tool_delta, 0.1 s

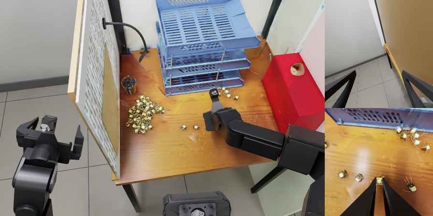R 183 879 470, -10 87 48, 97 -2 23, 14. L -270 606 305, -4 36 93, 95 29 -8, 99. Camera 931, 0 86 51, 100 0 0

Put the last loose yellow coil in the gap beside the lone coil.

R488525496500500501486
